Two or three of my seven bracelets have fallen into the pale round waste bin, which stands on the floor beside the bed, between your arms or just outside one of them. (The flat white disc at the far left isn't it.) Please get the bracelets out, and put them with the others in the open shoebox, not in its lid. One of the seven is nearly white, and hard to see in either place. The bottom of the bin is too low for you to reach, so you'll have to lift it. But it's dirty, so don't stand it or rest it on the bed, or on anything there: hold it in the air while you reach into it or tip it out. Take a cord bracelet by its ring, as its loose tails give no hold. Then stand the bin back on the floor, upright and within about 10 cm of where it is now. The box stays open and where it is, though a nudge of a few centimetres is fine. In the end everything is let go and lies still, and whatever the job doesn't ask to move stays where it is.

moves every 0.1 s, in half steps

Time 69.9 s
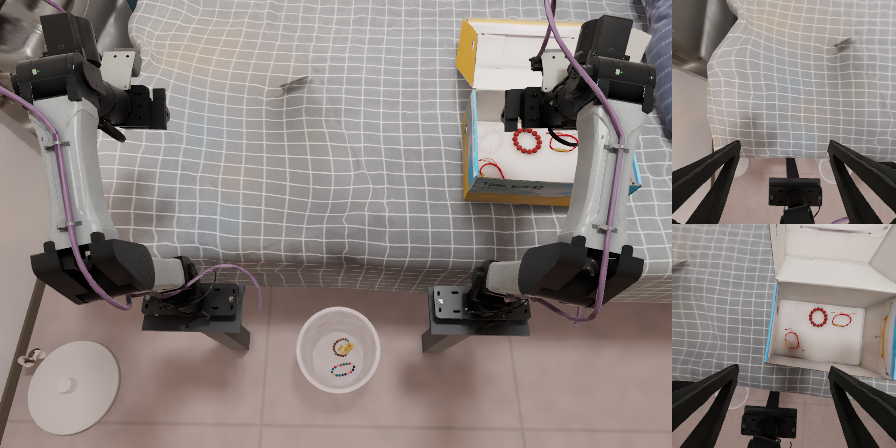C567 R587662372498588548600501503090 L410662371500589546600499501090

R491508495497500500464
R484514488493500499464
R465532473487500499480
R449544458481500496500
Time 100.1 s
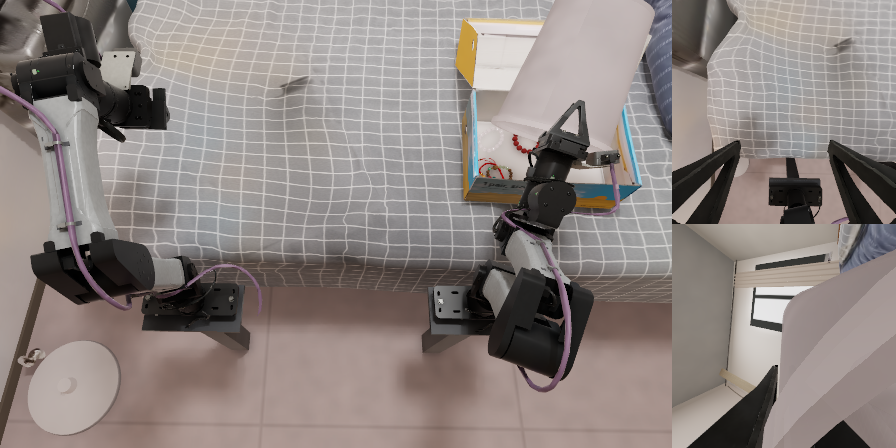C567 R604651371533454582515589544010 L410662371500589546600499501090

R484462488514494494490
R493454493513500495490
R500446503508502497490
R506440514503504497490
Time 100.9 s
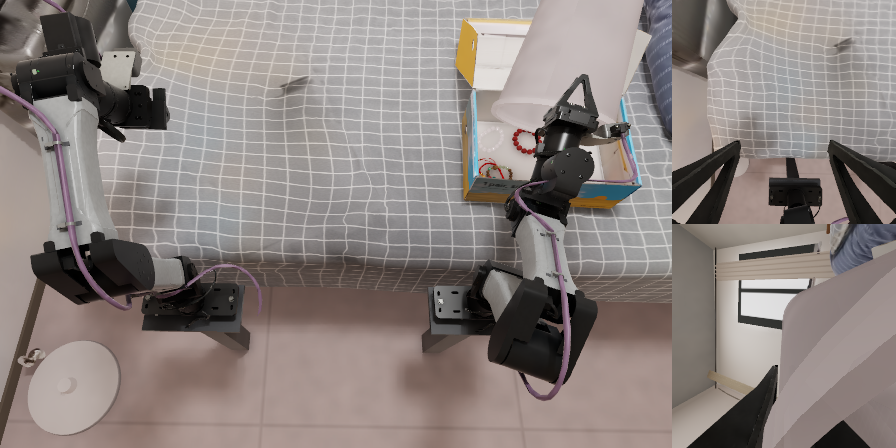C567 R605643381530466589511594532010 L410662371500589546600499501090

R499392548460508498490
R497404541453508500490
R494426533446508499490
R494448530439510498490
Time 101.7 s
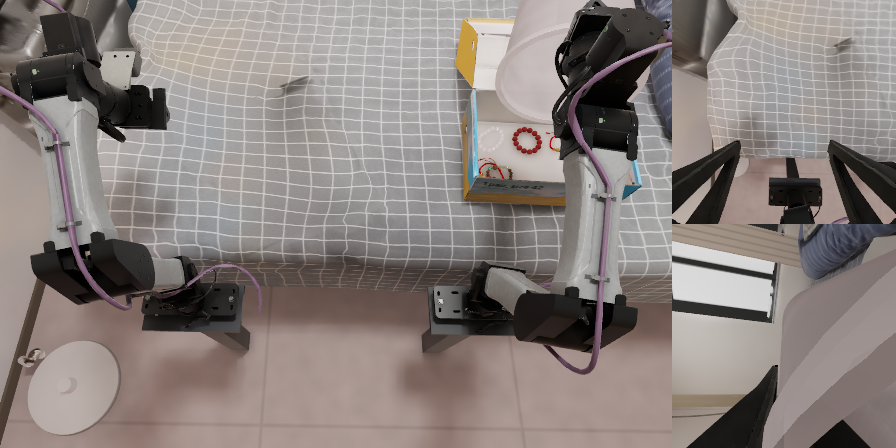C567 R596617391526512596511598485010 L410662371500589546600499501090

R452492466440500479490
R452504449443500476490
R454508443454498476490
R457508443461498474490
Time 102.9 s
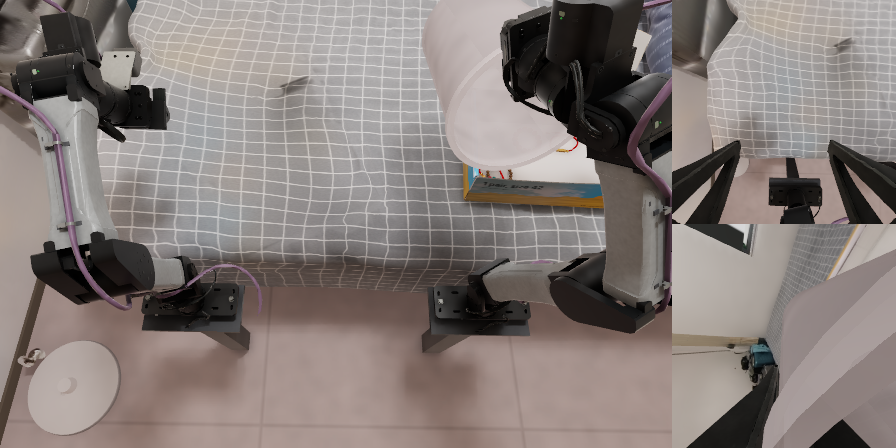C567 R557609367489540591533588466010 L410662371500589546600499501090

R455540466482488484490
R455542466482488484490
R456544467482490484490
R456546467482490484490
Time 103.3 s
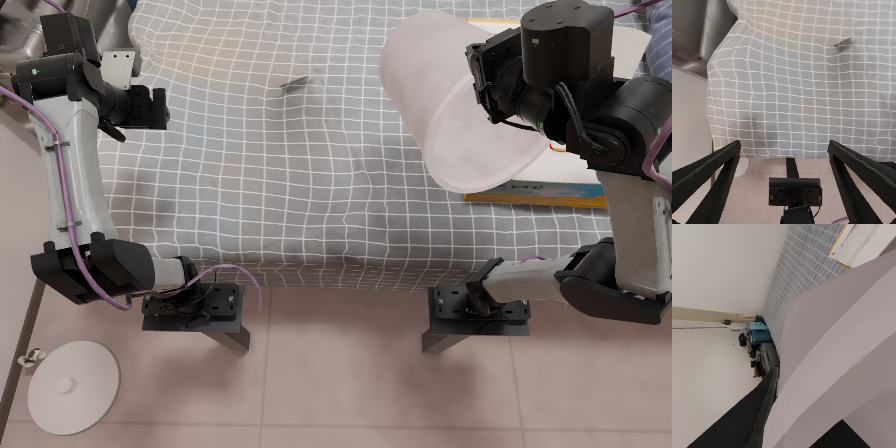C567 R544612359471545584537586466010 L410662371500589546600499501090

R458548472484490482490
R457552473484492482490
R457556473484492479490
R455562475484492479490
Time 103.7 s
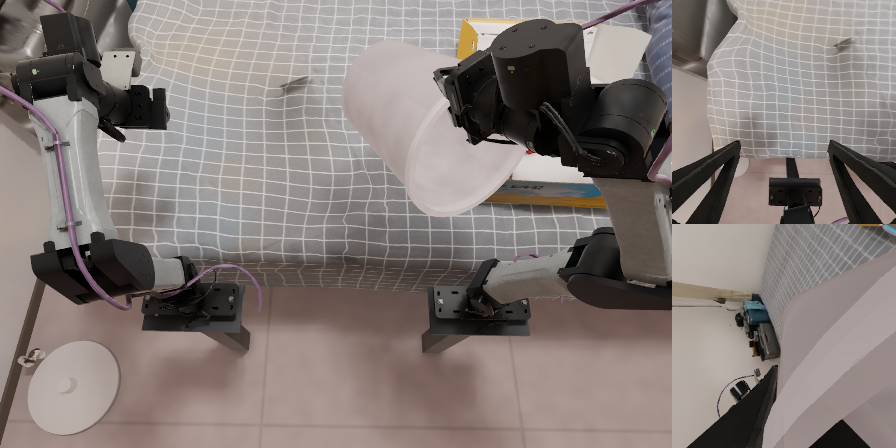C567 R533615351457550575539585466010 L410662371500589546600499501090

R474556490486500476490
R481558494488502475490
R484560493489502473490
R483560489491500472490
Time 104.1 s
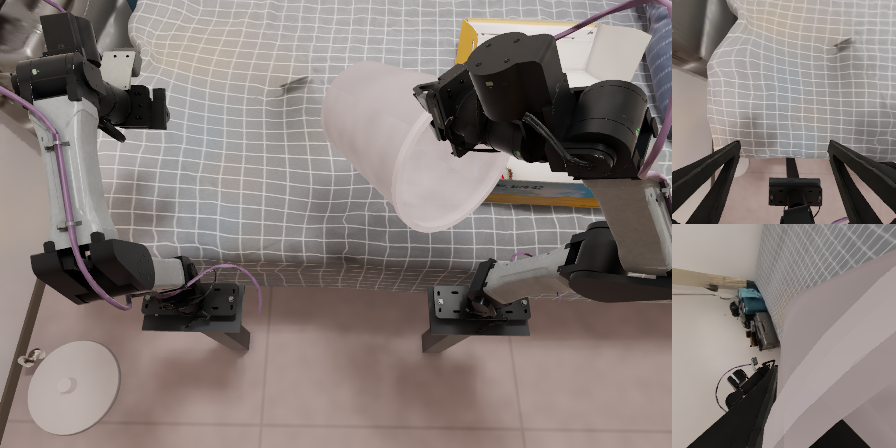C567 R527618347452553570540584464010 L410662371500589546600499501090

R484560491491500472490
R489556495493502472490
R496554502495504470490
R499552504496504472490
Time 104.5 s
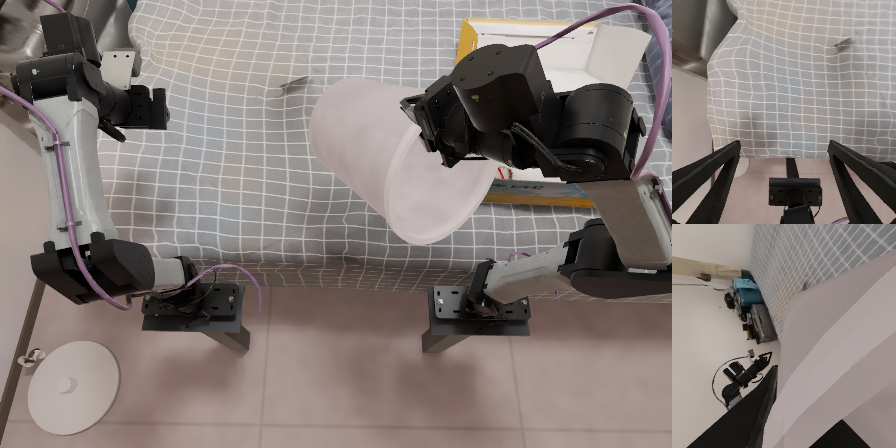C567 R523620344448555565541583462010 L410662371500589546600499501090

R500552506496504472490
R499552504496504472490
R497548500496502472490
R497548500498502473490
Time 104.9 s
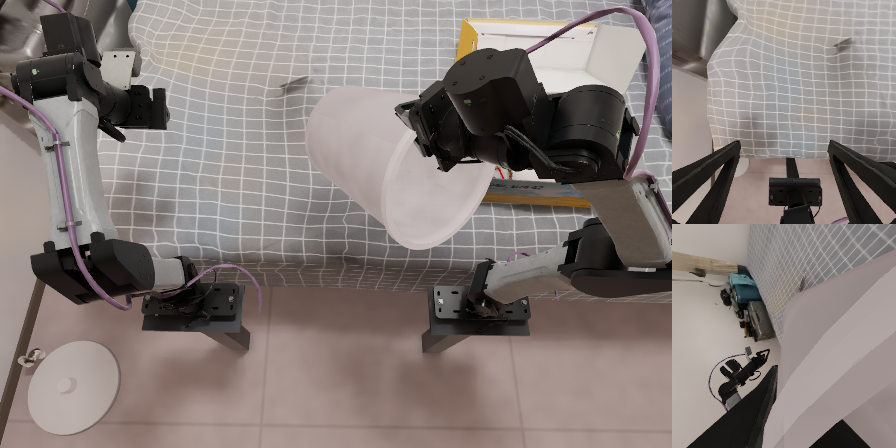C567 R521622342447557563543582461010 L410662371500589546600499501090

R500546506499504472490
R506544508499506472490
R510540512501508473490
R510540512502508472490
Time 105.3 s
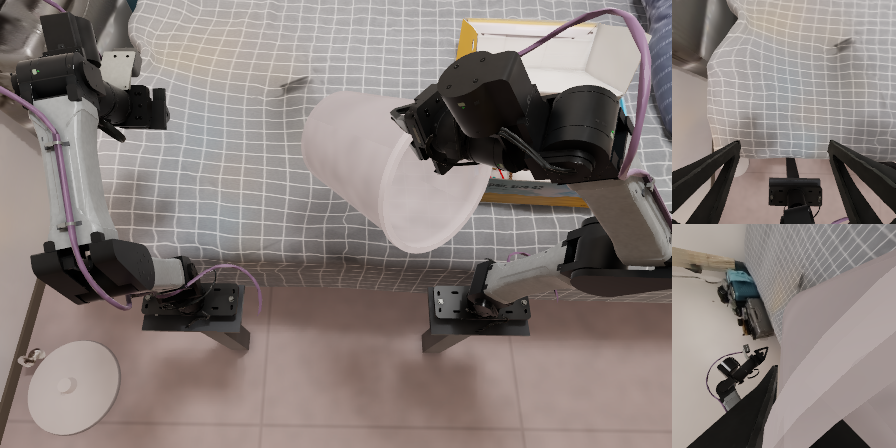C567 R520623342447558561544581461010 L410662371500589546600499501090

R513538512502508472490
R513538512502508472490
R515536514502508474490
R520526511504510479490
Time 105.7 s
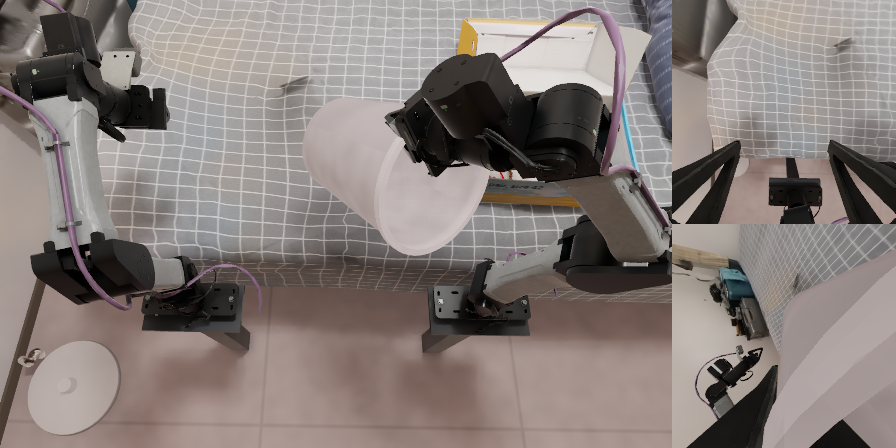C567 R519626342450562560548578460010 L410662371500589546600499501090

R523516511507508484490
R522508509505508489490
R514504508504506493490
R510502504504504496490
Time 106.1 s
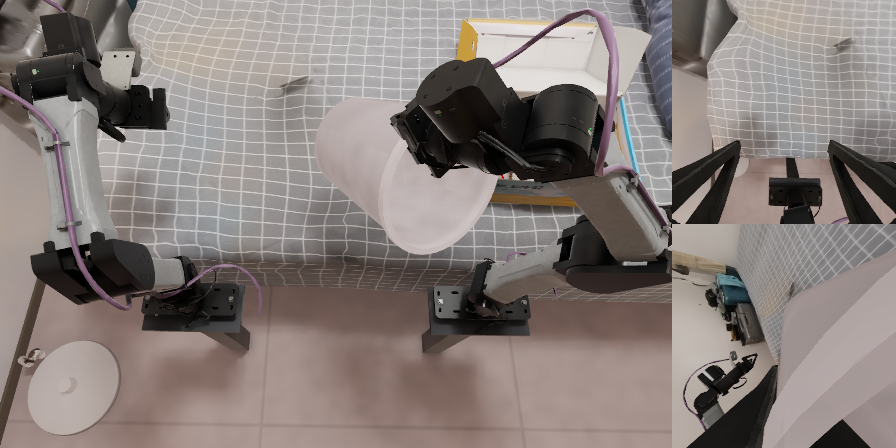C567 R521627343455564563551576460010 L410662371500589546600499501090

R506500503
hold
hold
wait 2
R487506488496494502490
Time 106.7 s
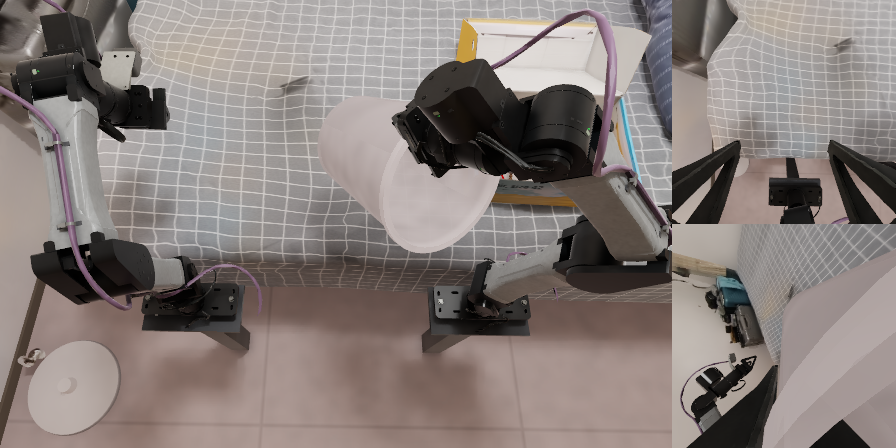C567 R521628343457564564552576460010 L410662371500589546600499501090

R477514478492490500490
R459528459484484499490
R447540445479480499490
R440550441473478497490
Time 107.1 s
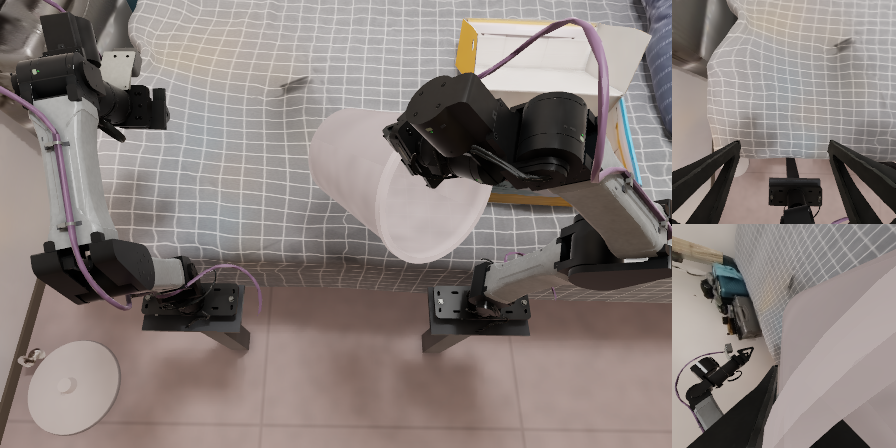C567 R517630338452565559555574462010 L410662371500589546600499501090

R437560436469478495490
R437562433466478493490
R440562427466478493490
R444562423464478491490
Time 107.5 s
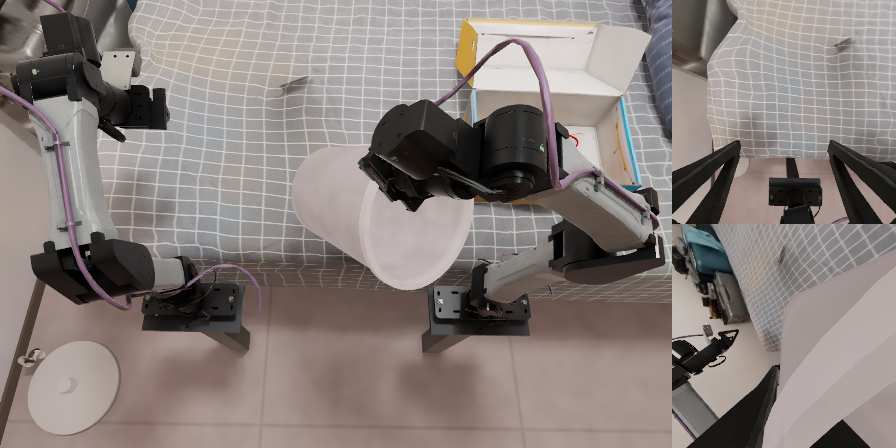C567 R509637329450573546563567461010 L410662371500589546600499501090

R449566420464478488490
R453568418464480486490
R458570416464480483490
R462574418464480480490
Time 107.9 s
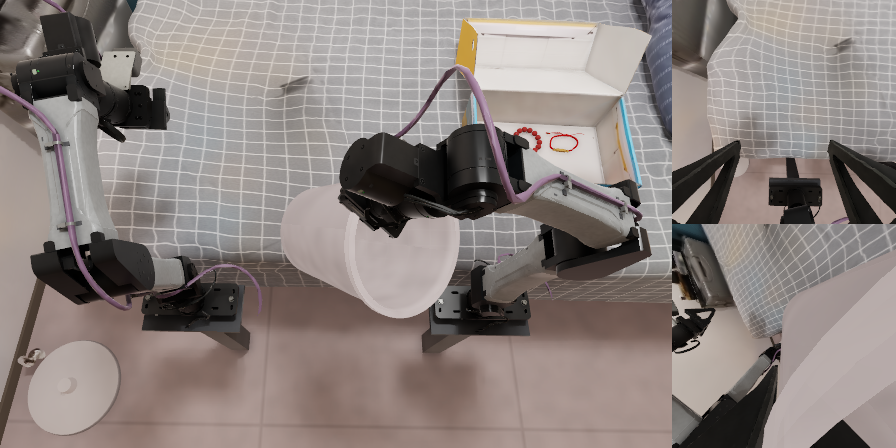C567 R502646319451581533571559461010 L410662371500589546600499501090

R468576418463480479490
R475578419465482476490
R483576424468484476490
R492570430471486475490
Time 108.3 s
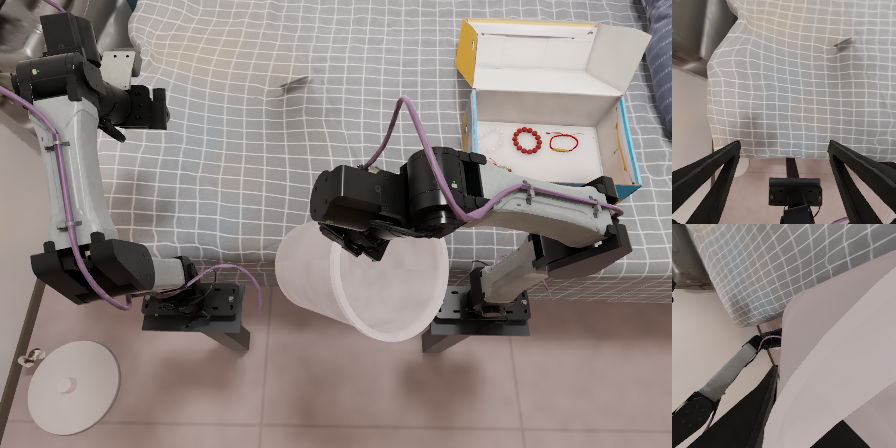C567 R496655311455586522578550464010 L410662371500589546600499501090

R499562439472488477490
R505548450475492480490
R508546456477494478490
R513544457478494479490
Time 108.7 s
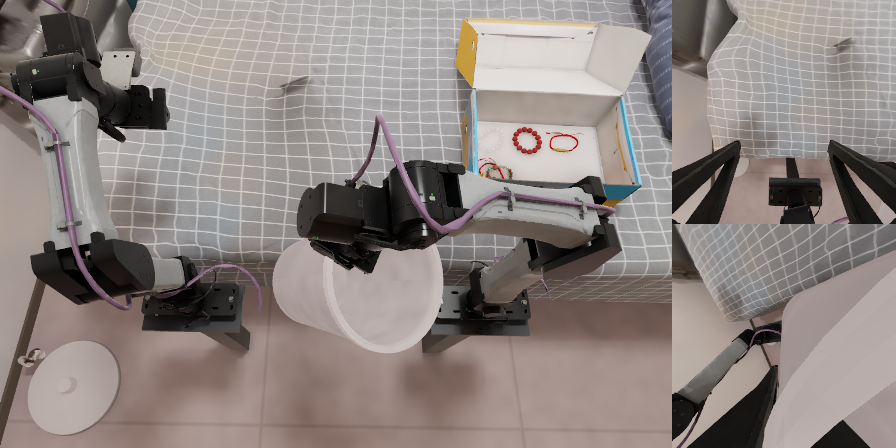C567 R493659307456588517581547465010 L410662371500589546600499501090

R514544459478494477490
R518544460478494477490
R520544461478494477490
R523538464479496478490
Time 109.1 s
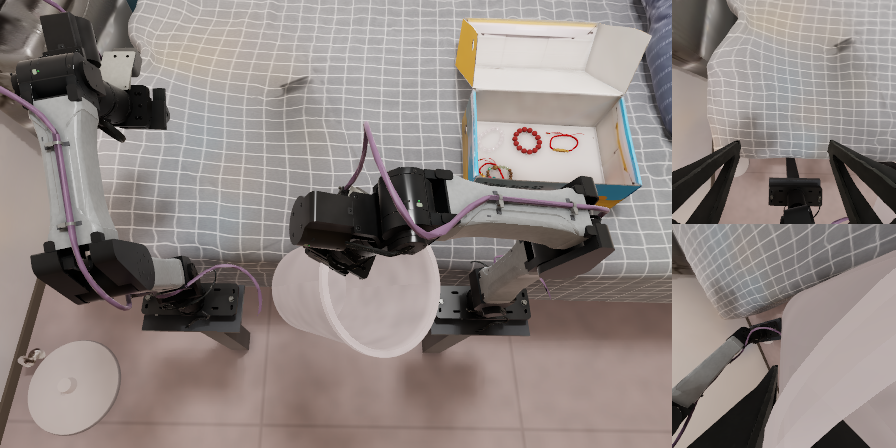C567 R492662305458589515583545466010 L410662371500589546600499501090

R524538462479496478490
R524540462479496478490
R526538464479496478490
R527534468479498478490
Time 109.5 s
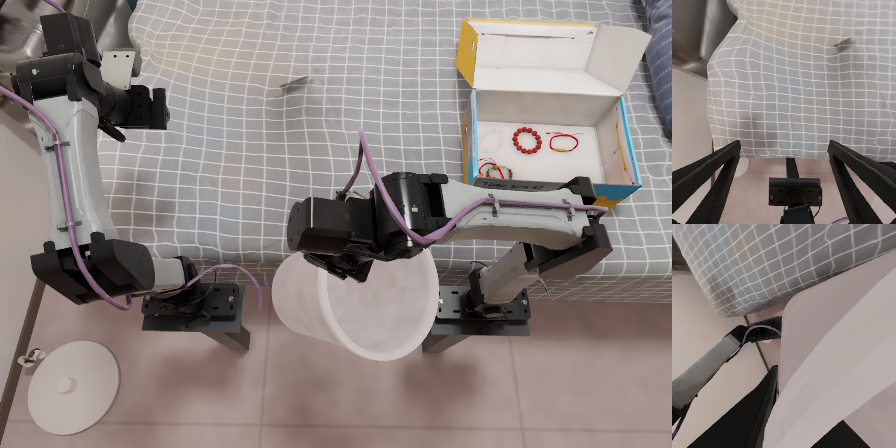C567 R492663304459590514584544467010 L410662371500589546600499501090

R527530471479498478490
R527528471481498479490
R529528472481498479490
R529526472481498479490
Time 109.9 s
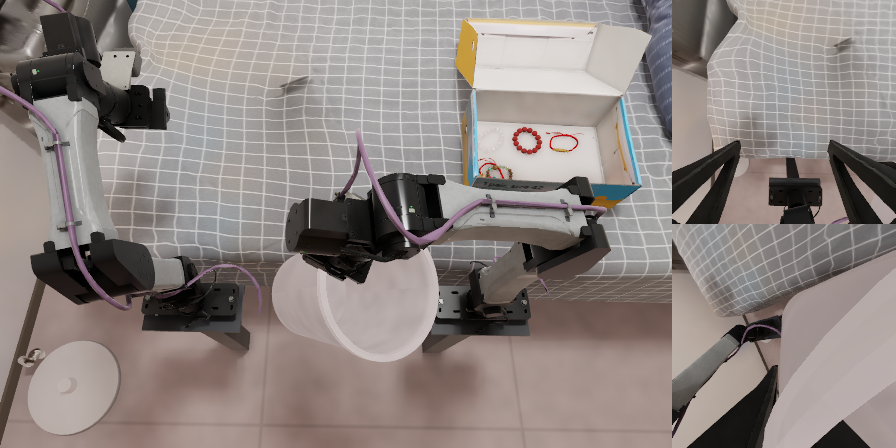C567 R491664303459590513584543467010 L410662371500589546600499501090

R530524474481498479490
R529522478484498482490
R526514484488498486490
R521506489493500490490
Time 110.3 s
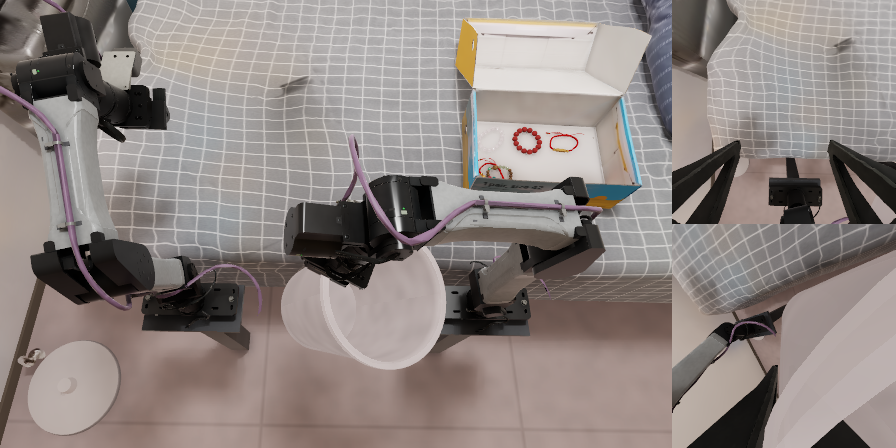C567 R493666300465593507587535465010 L410662371500589546600499501090

R515502495496500493490
R510500498
R504498501
R501496501
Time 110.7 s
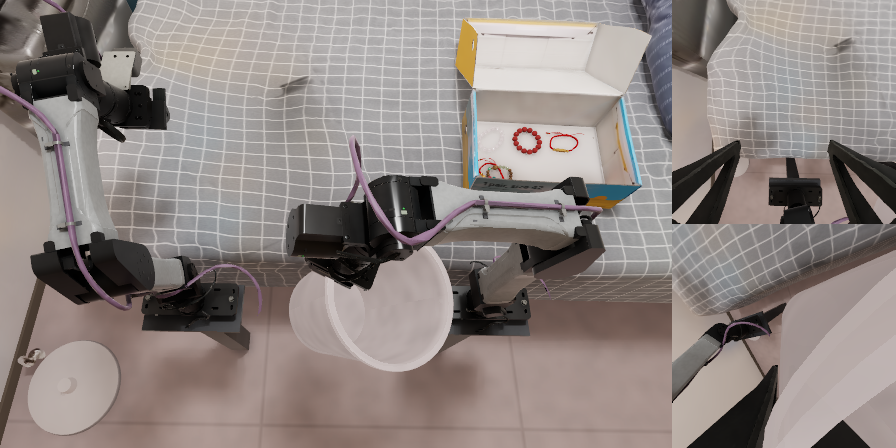C567 R495667300468595506588532464010 L410662371500589546600499501090

R499496501
R499496501
R497496503
R499496501
R497496500
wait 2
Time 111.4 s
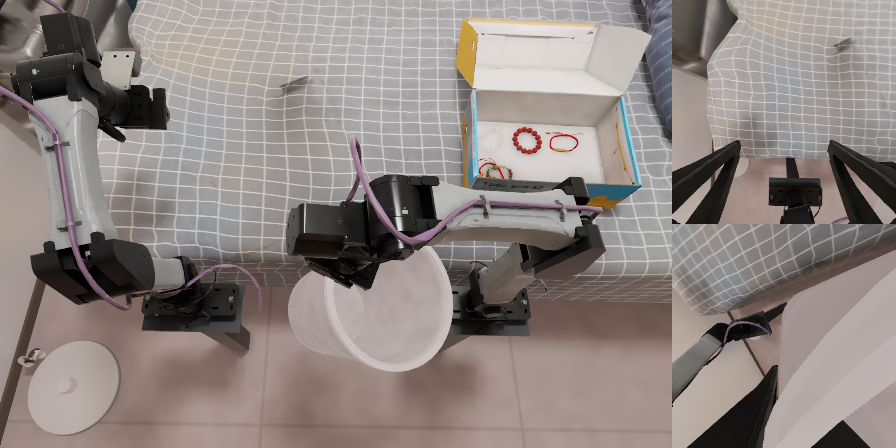C567 R495667300467594506588532464010 L410662371500589546600499501090

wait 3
R500514492500498494490
R499530483498494490490
R502556472497490480490
R503582462498486470490
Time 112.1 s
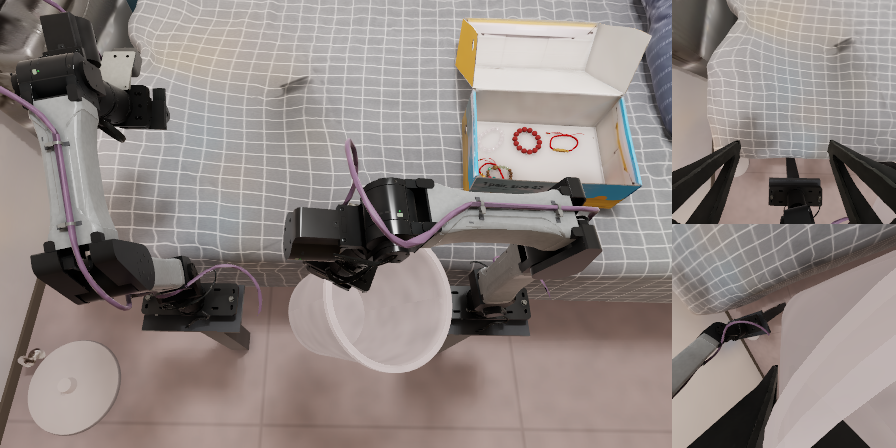C567 R494669299470595505589530465010 L410662371500589546600499501090

R504598457497484465490
R509608462500484462490
R514608467502484463490
R519606474506484464490
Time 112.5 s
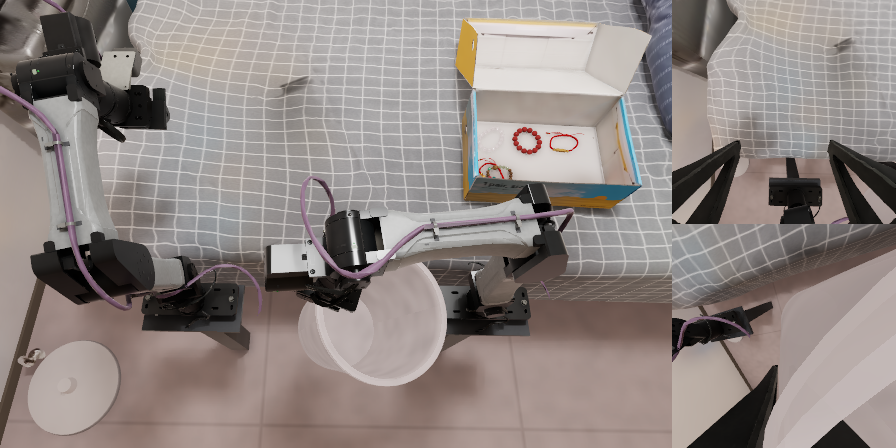C567 R492683293482598503594518471010 L410662371500589546600499501090

R522608479507482463490
R526610484511482461490
R532612489513480460490
R538612492514480459490
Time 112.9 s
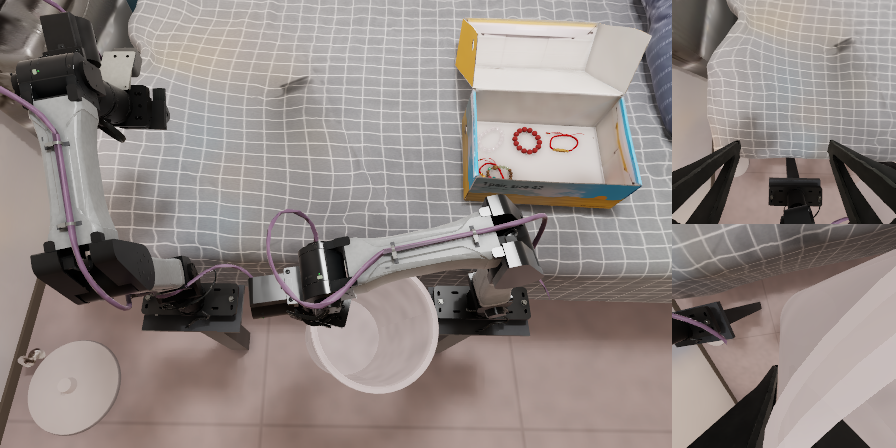C567 R490697289493600504597508478010 L410662371500589546600499501090

R541610497517480458490
R544608503518480457490
R548608504517478458490
R554608507517478458490
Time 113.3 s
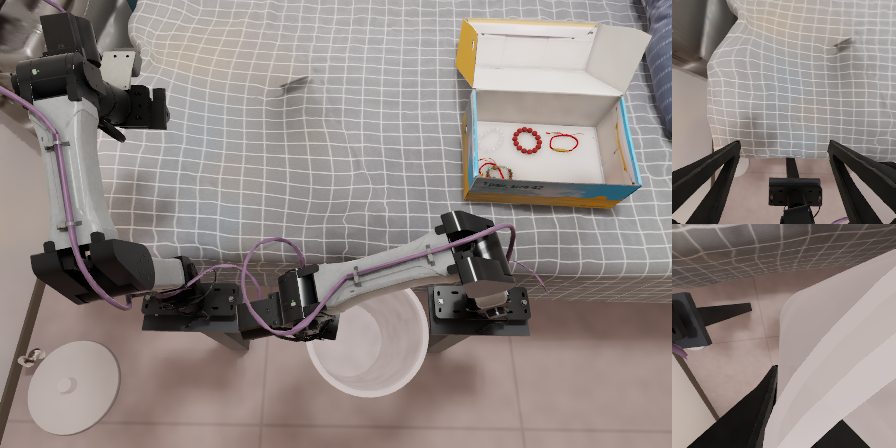C567 R488712286501600508599500485010 L410662371500589546600499501090

R558608508517478458490
R561606508517478456490
R563606509516478457490
R564604511514478456490
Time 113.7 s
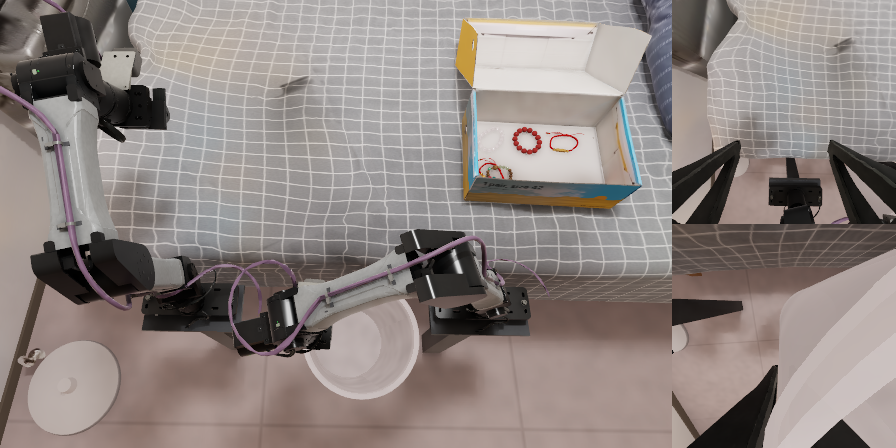C567 R486728284507599510600494492010 L410662371500589546600499501090

R568602512514480456490
R573600513514480456490
R574596512513478457490
R574594512510478457490
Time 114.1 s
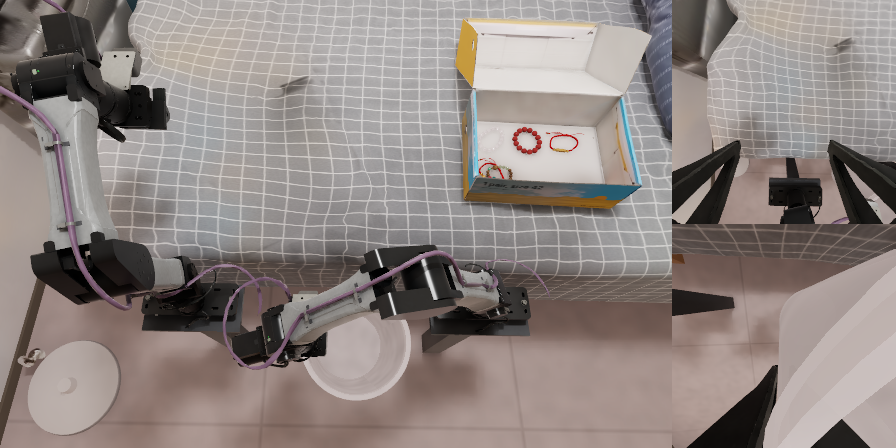C567 R485743283511599511599489499010 L410662371500589546600499501090

R574592512510478457490
R574592512509480459490
R573590510506480459490
R571586509504480460490
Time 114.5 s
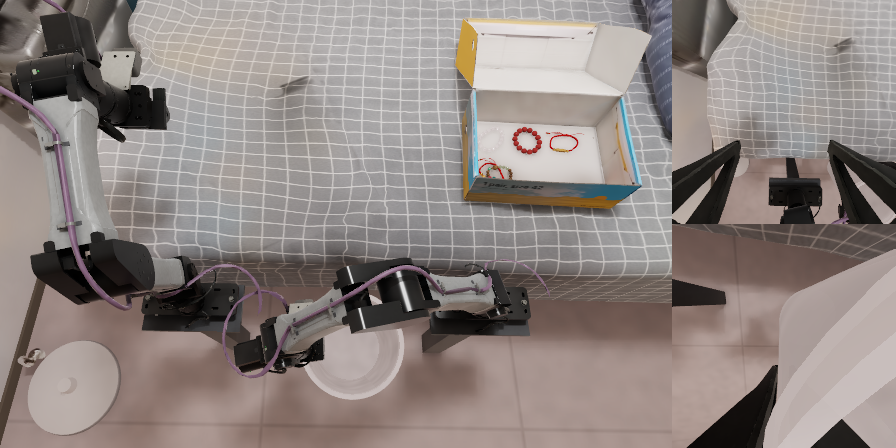C567 R483759282514598511599485505010 L410662371500589546600499501090

R574584509504480460490
R575586510504482460490
R580588512504482460490
R584588513504482457490
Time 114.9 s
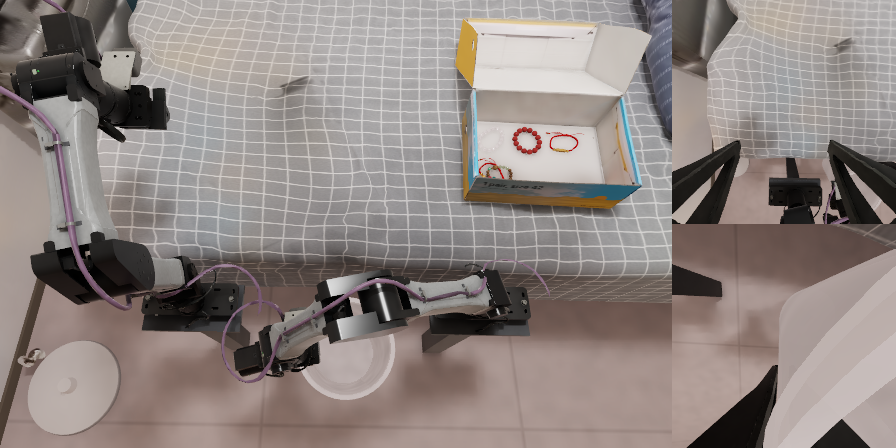C567 R481773280514599509598485511010 L410662371500589546600499501090

R587588516504482457490
R588588517504482457490
R588586520503482459490
R591586522503484459490
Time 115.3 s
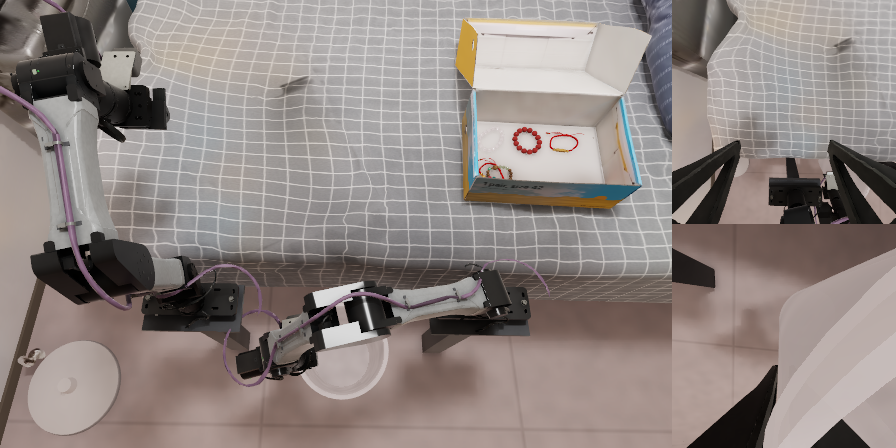C567 R479788278515599507597484518010 L410662371500589546600499501090

R591586525504484460490
R594586528506484459490
R594588531507484460490
R596588532507484460490
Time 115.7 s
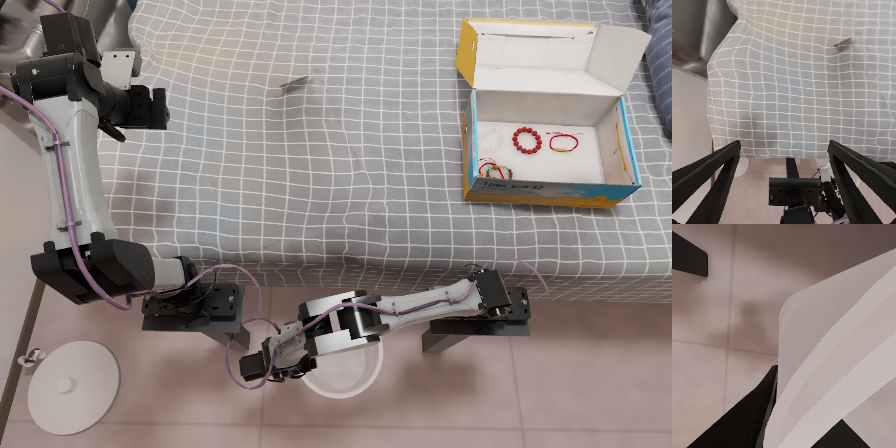C567 R477803277514599505596485525010 L410662371500589546600499501090

R600566534507486460490
R602550535509488462490
R600540536510490460490
R597536536511492461490
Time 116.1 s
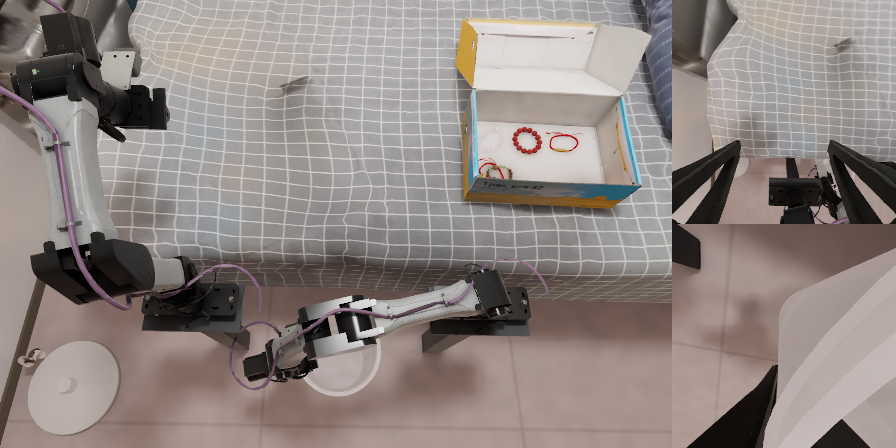C567 R477812278513599505595486529010 L410662371500589546600499501090

R597538536510492463490
R605534538511492461490
R609532539513492460490
R609532536513494460490
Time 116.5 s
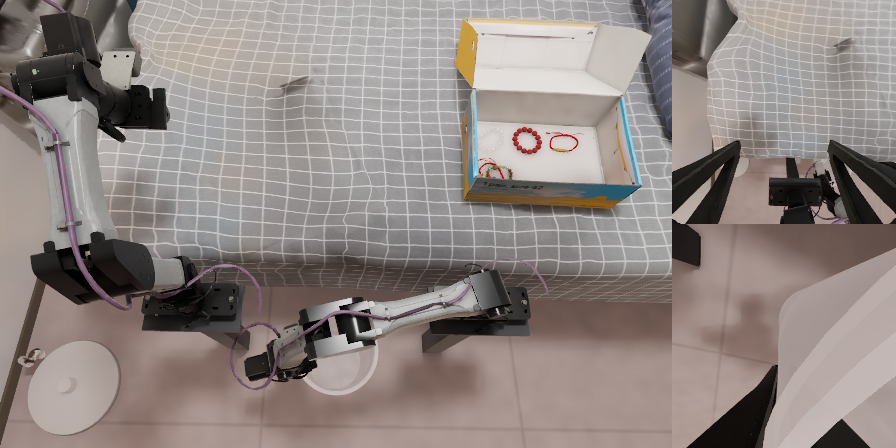C567 R476817278511599504594488532010 L410662371500589546600499501090

R607532538513496460490
R604528535513496460490
R606530536513496460490
R586526528509498470490
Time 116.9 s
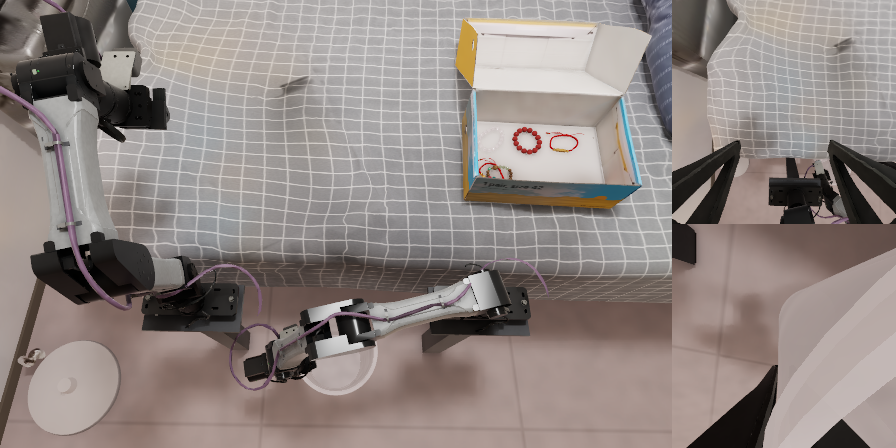C567 R476818278513599505594486532010 L410662371500589546600499501090

R572524523506498479490
R559522519504498484490
R553522517504498487490
R544522514501498490490
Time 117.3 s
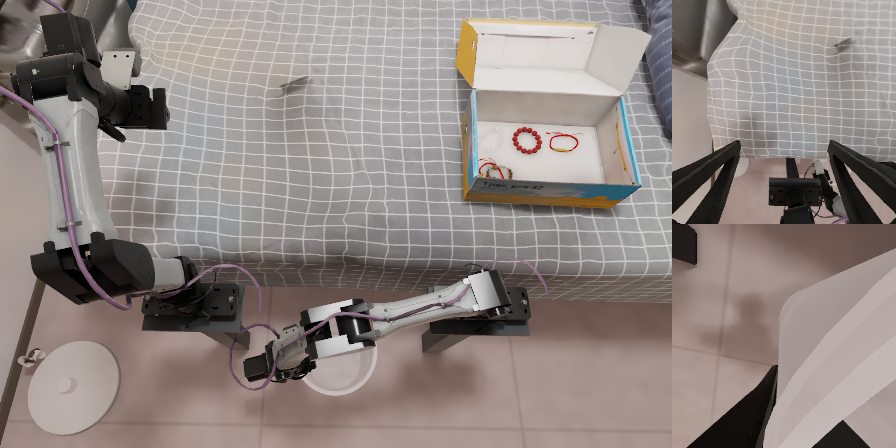C567 R476818278512599504594487531010 L410662371500589546600499501090

R539520511501498493490
R534520510500498494490
R530518509498498496490
R526518508499496499490
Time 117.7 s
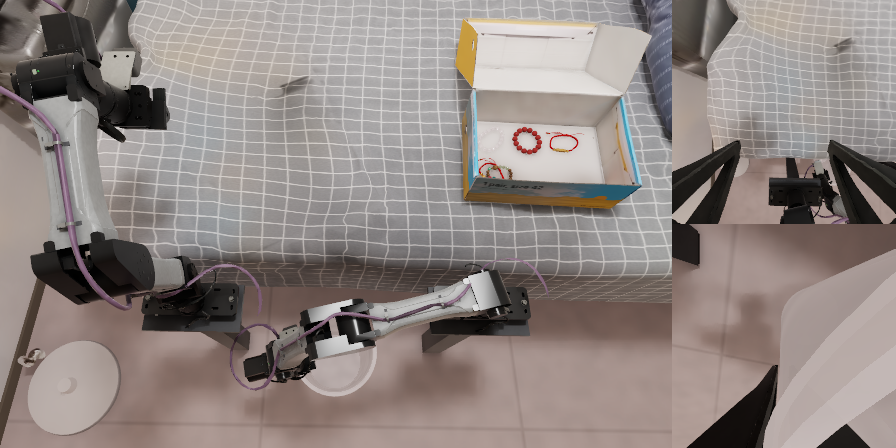C567 R475819277511599504595489531010 L410662371500589546600499501090

R521516506
R519514506499496499490
R520514508
R520514508
R520514508
R519514509
R520514508
R520514508
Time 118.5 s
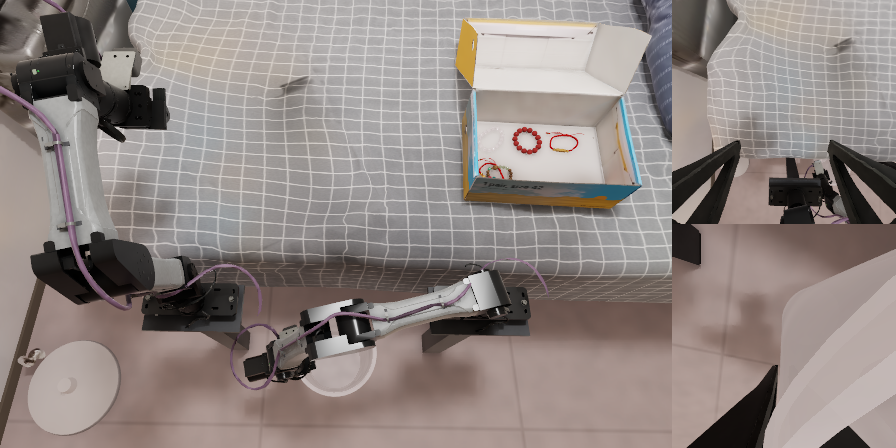C567 R475819277510599503595489531010 L410662371500589546600499501090

R520514508
R519514509
R517514508
R516514509
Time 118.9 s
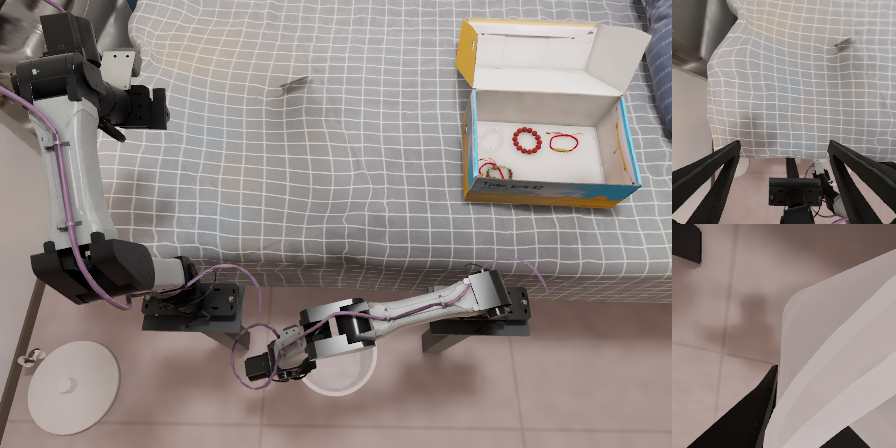C567 R475818277510599503594490531010 L410662371500589546600499501090

R514514508
R514514508
R516514507
R514514508
R516514507
R514514508
R516514507
R514514508
R516514507501498499540
R514514508501498499540
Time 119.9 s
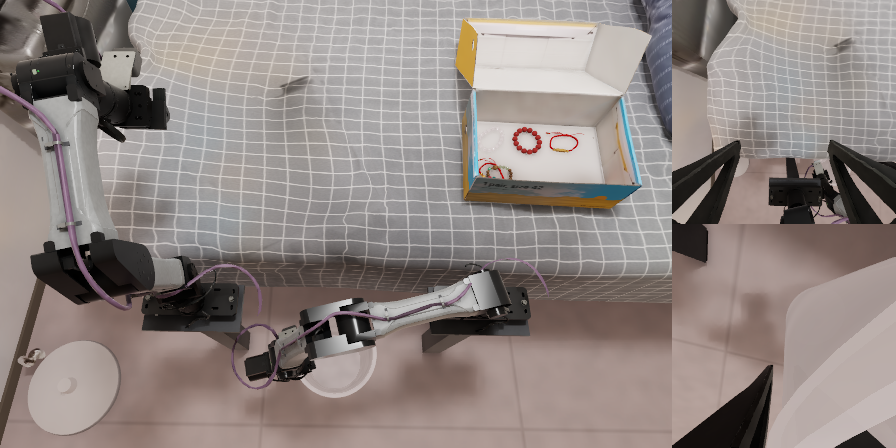C567 R473819277506600501594494533034 L410662371500589546600499501090

R522512509503500494533
R529506508505502489505
R533506506504502487500
R531506505505502489500
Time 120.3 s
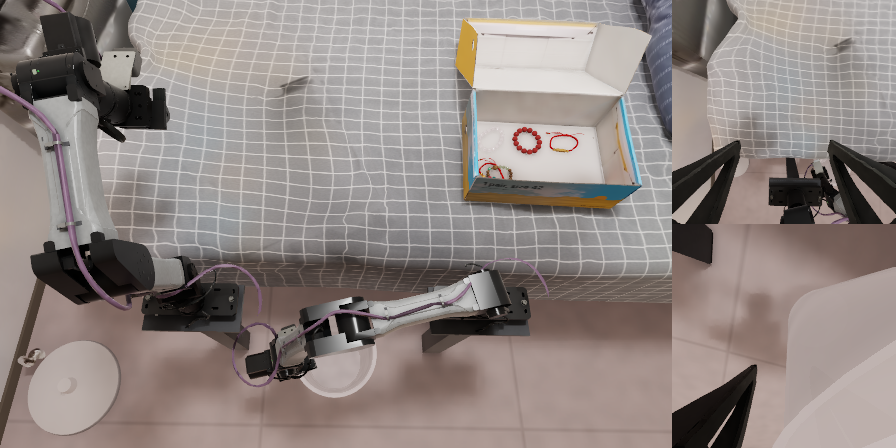C567 R473820277506600501594494534052 L410662371500589546600499501090

R527506503504502490500
R521506504503502491500
R520484505503504491500
R514464502503502494500
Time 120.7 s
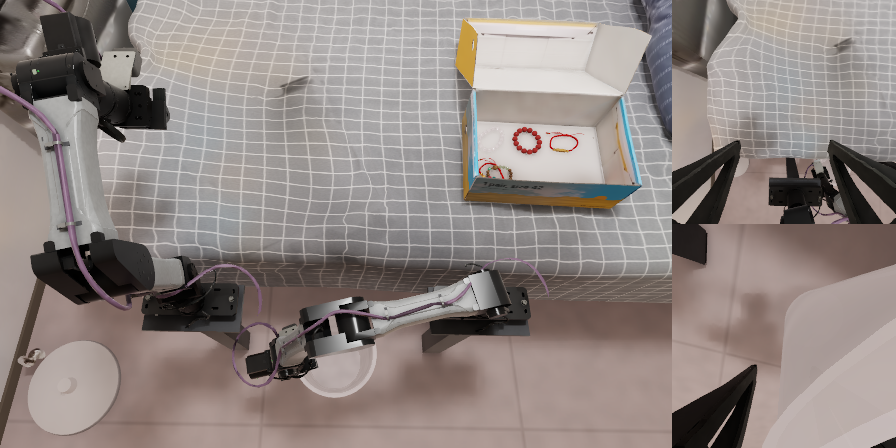C567 R475819278508600502594492533052 L410662371500589546600499501090

R508428500501502496500
R496392496
R470360488
R450338483496502510500
